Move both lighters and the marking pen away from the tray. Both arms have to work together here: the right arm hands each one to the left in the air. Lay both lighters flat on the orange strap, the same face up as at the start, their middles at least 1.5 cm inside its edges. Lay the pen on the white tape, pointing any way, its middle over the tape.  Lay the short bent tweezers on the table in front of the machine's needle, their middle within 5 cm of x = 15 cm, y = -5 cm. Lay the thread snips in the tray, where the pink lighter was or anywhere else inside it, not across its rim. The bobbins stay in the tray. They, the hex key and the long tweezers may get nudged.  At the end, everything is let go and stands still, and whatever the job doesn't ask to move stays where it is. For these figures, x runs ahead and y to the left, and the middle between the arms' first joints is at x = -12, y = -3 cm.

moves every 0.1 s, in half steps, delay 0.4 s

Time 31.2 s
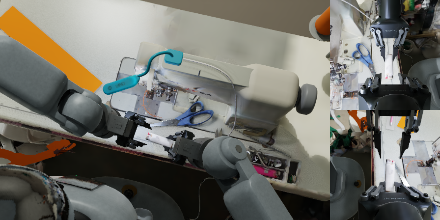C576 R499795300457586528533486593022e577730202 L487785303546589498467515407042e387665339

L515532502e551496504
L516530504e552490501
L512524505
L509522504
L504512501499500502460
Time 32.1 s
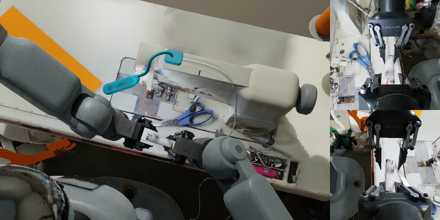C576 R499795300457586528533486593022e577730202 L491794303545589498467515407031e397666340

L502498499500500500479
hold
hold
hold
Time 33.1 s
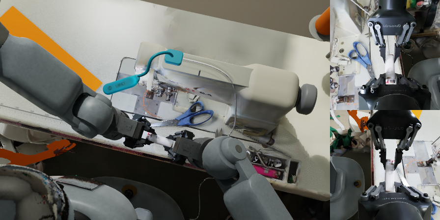C576 R499795300457586528533486593023e577730202 L491794303545589498467514407022e398666340

hold
hold
R518482491 L471500506499500496490
R537462483 L443500512498500494490
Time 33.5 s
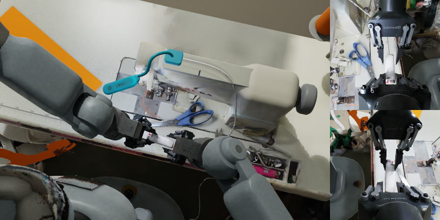C576 R499795300457586528533486593032e578728201 L492793303545589498467515407022e394666340

R584470475499514498500 L401504516496500495490
R619488472495526497500 L384500515495502491490
R637508464491532496500 L373504529493502492490
R640512467491536498500 L378504538493502490490
R642520465489540499500 L387508562494502493490e375492434
R640522472489542499500 L394514581493502496490e399500440
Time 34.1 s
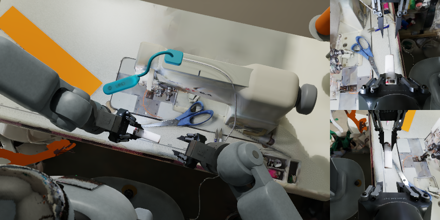C576 R512789296458586531542488590033e578718192 L475793308551586497467516407022e378663336

R639528476492542500482 L407514604494502495490
R638532479492544500482 L408516614495502497490
R635534477490544501488 L412516619496504499490
R631534478490544501500 L412518621496504499490
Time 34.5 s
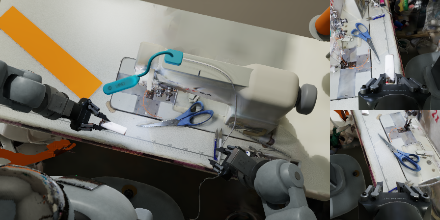C576 R540792289467588534563494577033e571712176 L453794317556582489464512408022e355660326

R604540491492534500500 L414518621496504499490e493532506
R575546501494524500500e513504517 L412518619494504500490e500542513
R534542509498512501500e518500520 L415516623495502497490
R509538510 L413516623496502499490
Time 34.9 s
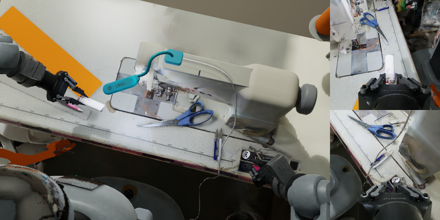C576 R566799284477590537584499555016e566714171 L436796337558579481460508409022e348663322

R498522507 L415518616496504501490
R499506504 L420518613498504501490e527580528
R503498503 L436534587498502501490e523588520
Re512486505 L453548566
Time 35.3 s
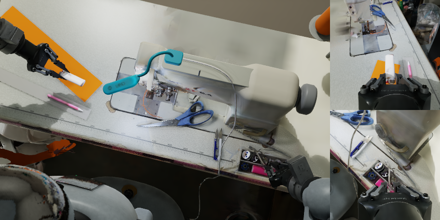C576 R574807285481591537589500545016e567716173 L420799357559576473456502410022e351672325

Re514482506 L475554534
L489552518
L495538506
L497528503
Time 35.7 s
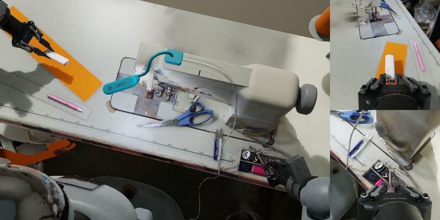C576 R574808286480591537589501545016e568716174 L409805373559575469453500412022e356685330

L497512505
Re509488504 L499504502
Re507490504 L501500504
hold
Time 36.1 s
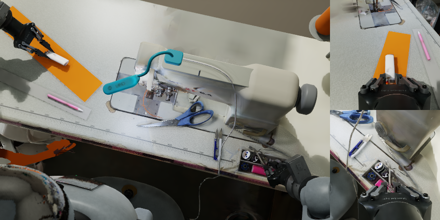C576 R574808285481591537589500545016e569714174 L407813374558575470453500411022e360692332

hold
hold
hold
hold
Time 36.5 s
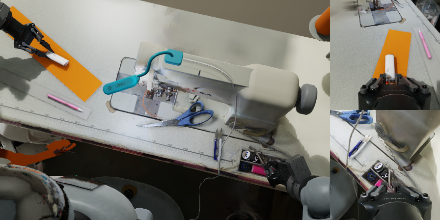C576 R575808286481591537589500545016e569713175 L407813374558575470454500411022e361693332

hold
hold
R496514507 L500500500499500498521
R492528515500504500500 L500500500499500498521
R489532514 L498474499500502500518
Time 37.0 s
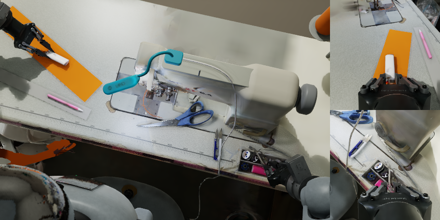C576 R574808286481591537589500545016e570713175 L407813375558575470454500411022e361694332

R491528511e516500518 L498444501500502500506
R492524509e518494520 L502440499
R493522506 L504454491
R495514504498500501484 L502478487e480488489
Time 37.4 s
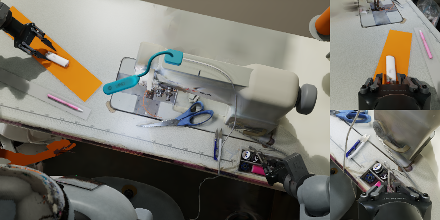C576 R574812288482591538590500544016e571714177 L407812375558575470453501411041e360692332

R499504502498500501484 L500494492e487500491
R501500502500500500492 L502500491
R498500501500500500495 L502500493
R498500499500500500495 L502500493
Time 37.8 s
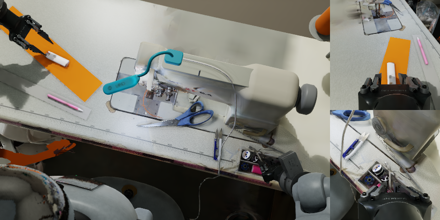C576 R573816289482591537590500544008e573714179 L407802376558576470453501412042e357686331

R498502499500500500495 L503500495
hold
hold
hold
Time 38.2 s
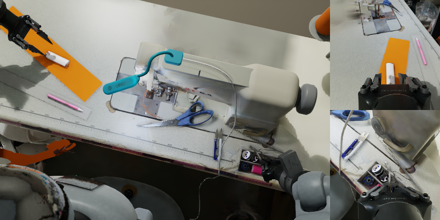C576 R573816289482591537590500544006e573714179 L407802375559575470453501412042e355686330

hold
R498474492
R496448487
R484434488501490498495
R471432488503480497495
R451438489507460496495e509450489
R440444495510446493495e516450499
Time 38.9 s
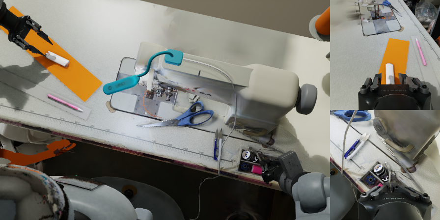C576 R572811288482591537590501544006e572712178 L407802375559575470453501412042e355686330

R432454495508442491495
R429458498508442493495
R412464507508450493495
R398470513507458494495
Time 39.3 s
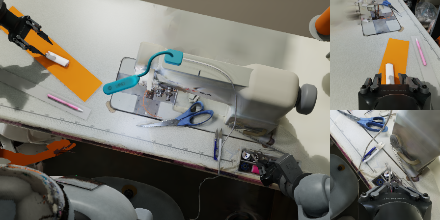C576 R563799286475590536576495565006e573705175 L407802375559575470453501412042e355686330

R377482521505466496495
R372496527503472497495
R369506528502478499495
R371512529500484500495
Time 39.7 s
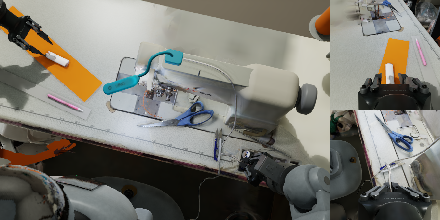C576 R546792287468590530548488587006e578698182 L407802375559575470453501412042e355686330

R376520526498490499495
R381528520496490495495
R376532519497490497495
R372528525498492501495
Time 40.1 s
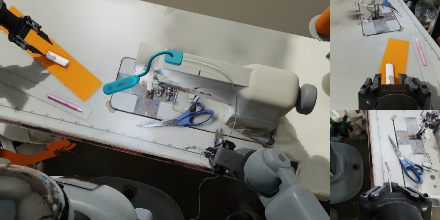C576 R520792296464588530537484591006e588688207 L407802375559575470453501412042e355686330

R383528528498494501495e447528676
R396530528500494500495e435528656
R425542522
R448556513
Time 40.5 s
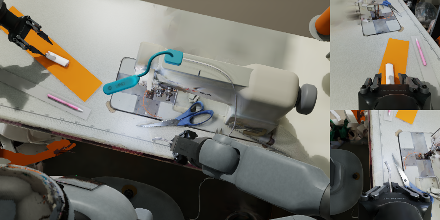C576 R497797302465590528534485593006e590678252 L407802375559575470453501412042e355686330

R471558508e455524567
R483552505e455508561
R499540502
R502530499
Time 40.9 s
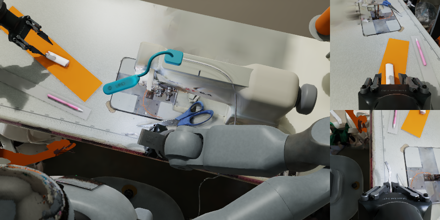C576 R481805306465590527532484594006e580684277 L407802375559575470453501412042e355686330

R500516500e481494522
R500506500e483488520
hold
hold
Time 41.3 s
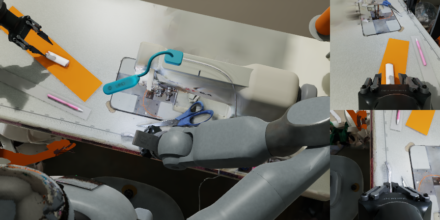C576 R479813307465590527532485594006e574687285 L407802375559575470453501412042e355686330

hold
hold
hold
hold
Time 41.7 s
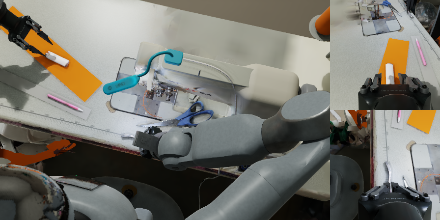C576 R479814306465590527532485594006e572686287 L407802375559575470453501412042e355686330

hold
R500500500500500500520
R500500500500500500520
R500500500500500500516
R500500500500500500505
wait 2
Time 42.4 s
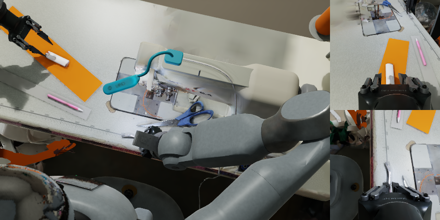C576 R479814307465590527532485594020e572686288 L407802375559575470453501412042e355686330

hold
R508474498
R515448496
R548430486
R578426475498498499500e547400418
R606446469495500497500e550404394
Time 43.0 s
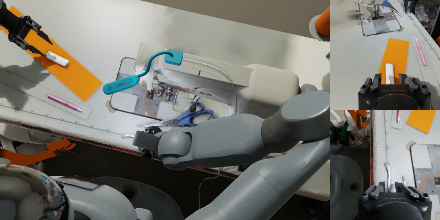C576 R479812307465590527532485594025e574683285 L407802375559575470453501412042e355686330

R618464470497500497500
R627474465494502495500
R627474465494502495500
R626474469497502497500e525464351
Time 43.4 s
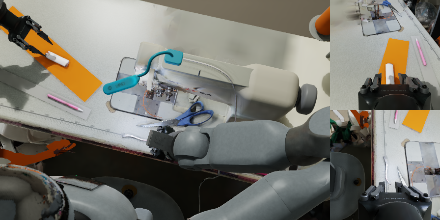C576 R493799303465590524529486595025e581669271 L407802375559575470453501412042e355686330

R629476471497502497500e514470356
R628486473497502497500
R632494474496500495500
R636508473493500492500
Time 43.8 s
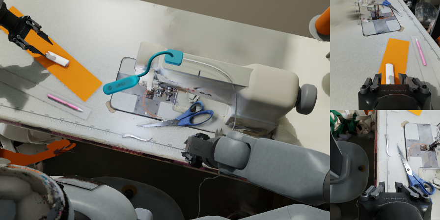C576 R519794294467592520528490596025e587656247 L407802375559575470453501412042e355686330

R638518474491500490500e495490476
R636526473491500492500e505508480
R633530476492500494500
R630532475491500492500
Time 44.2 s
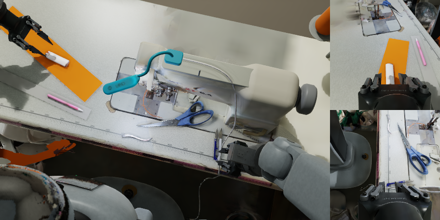C576 R543793288469594516527492596025e587651230 L407802375559575470453501412042e355686330

R626532476491500492500
R596540478492500494500
R569548486494500495500e519556488
R526544495e518554484
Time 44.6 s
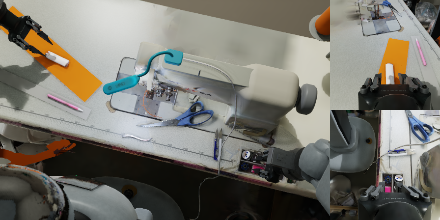C576 R569798283473596510525497597025e588652228 L407802375559575470453501412042e355686330

R501538502
R493520504
R498508501
hold
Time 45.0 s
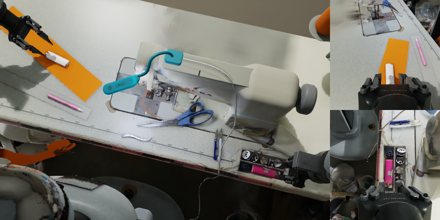C576 R583806279476597505524501597025e590658228 L407802375559575470453501412042e355686330

hold
hold
hold
R498506501
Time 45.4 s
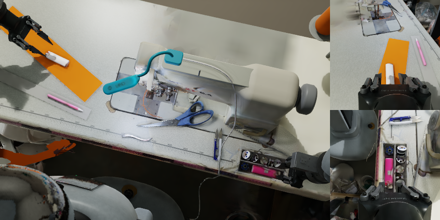C576 R583809280476597505524501597025e591663227 L407802375559575470453501412042e355686330

R498510501
R498512499
R498512499
R498512499
R498512501
R498512501
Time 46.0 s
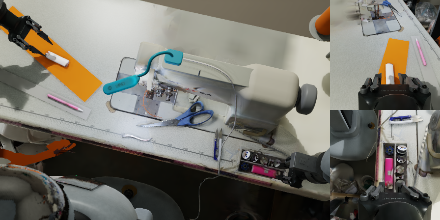C576 R582810280476597505524501597025e592664227 L407802375559575470453501412042e355686330

R498506501
R498506501
R498508501
R498510499
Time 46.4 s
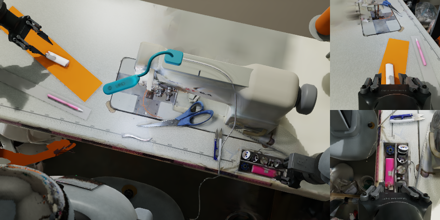C576 R582813280476597505524501597025e592666227 L407802375559575470453501412042e355686330

R498512499
R498512501
R498510501
R498508501e502510493
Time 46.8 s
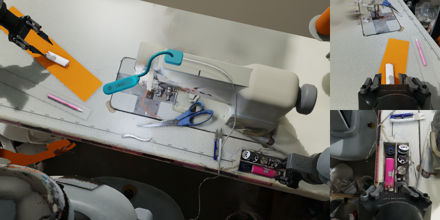C576 R581814280476597505524501597025e592667228 L407802375559575470453501412042e355686330

R498510501e502512493
R498510501
R500506500502500499476
R500502500502500499476
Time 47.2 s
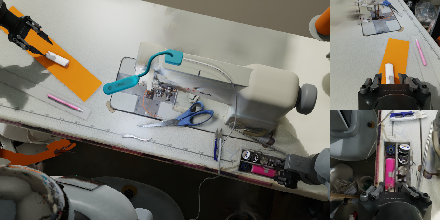C576 R581816280476597505524500597025e593669228 L407802375559575470453501412042e355686330

R499500498500502500479
R499500498500500500479
R498500499500500500479
hold
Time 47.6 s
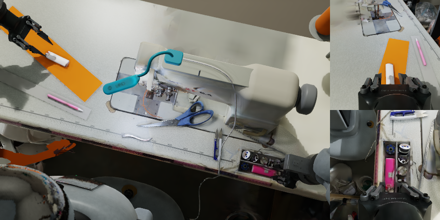C576 R581817280476597506524500597022e593670227 L407802375559575470453501412042e355686330

hold
hold
hold
R500476500 L519494474502498501500
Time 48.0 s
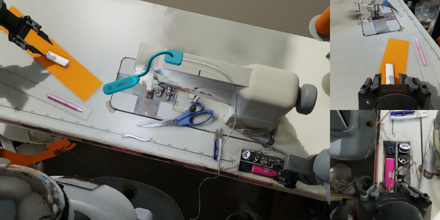C576 R581817280476597506524500597022e593669227 L407802375559575470453501412042e354685329

R500452500 L537486448505496503500
R492430507 L563476409504496501500
R483420507501500502490 L578474388504496501500
R446426514509502508490e480440483 L586470375504496501500e432464439
R414440519514502513490 L586468375506496500500e438480439
R387454518516504518490 L589464378506496498500
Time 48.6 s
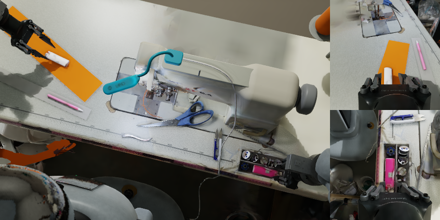C576 R580809280476597506525500597022e591664224 L412800368558578476457504410042e348679324

R385458521516504518490 L588466379506498500500
R381468520513502515490 L582470380507498502500
R381476522509500510490 L581468378506498500500
R376486526507500508490 L585470386506496500500e497506497
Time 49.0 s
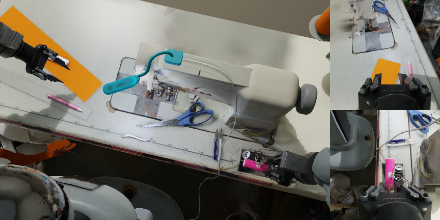C576 R565797284468594516528494596022e589655221 L428795346557580483462508408042e337672314

R372492531509500510490 L590472388507496502500
R372496531507500508490 L602474401507498504500
R374500531504500507490e518670434 L609476408504500507500
R375498534506500507490e482780380 L615484429505502509500
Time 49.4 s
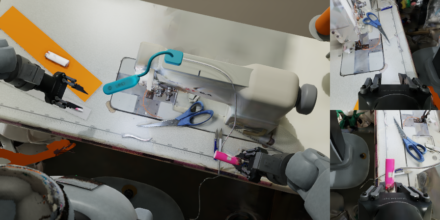C576 R543793288462590523531489594022e589659218 L444790325556583491466513407042e336670312

R380496537507504510490 L618488447505502509500
R381490549508504512490e450704477 L605492467502502508500
R409492537506500507490 L592494481504502507500e638486553
R436496523 L568498499506498505500e616468535
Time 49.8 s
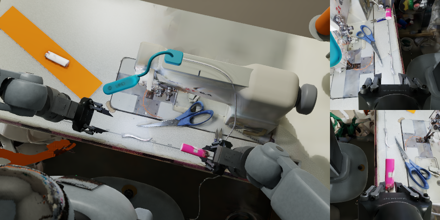C576 R521795292462589524531488594022e590685210 L465786309551586497469515406042e351671324

R452498514 L551498502505500503500
R477498507 L524502510
R492498502 L512500511e517488501
L501502510e508488500
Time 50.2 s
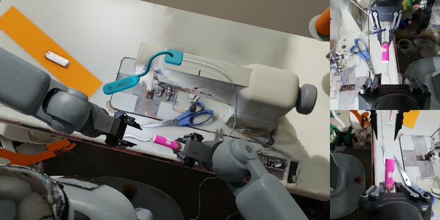C576 R502794299458586528533486593022e583719203 L484784302547588497467515407042e375672337

L501502510
L500502508
L500500508
L500500506
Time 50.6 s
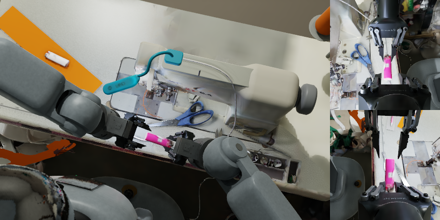C576 R499794300457586528533486593022e581724205 L487784302546589498467515407042e383669339

L499500504
hold
hold
hold
